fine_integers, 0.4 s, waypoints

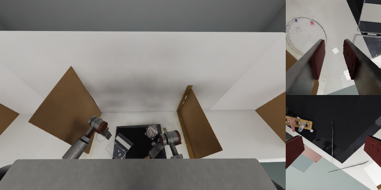R 237 -125 93, 1 0 -100, 67 -74 0, 84. L 356 309 88, 1 0 -100, -50 -86 0, 25. Base. Camera 63 -3 970, 66 -1 -75, -1 -100 1
23675,-12543,9330,29340,11216,126,8400,35582,30884,8753,-30320,8216,-190,2491,0,0,0

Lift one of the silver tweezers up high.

22323,-13314,4872,29310,11215,45,8400,35576,30884,8753,-30324,8224,-207,2534,-1,0,1
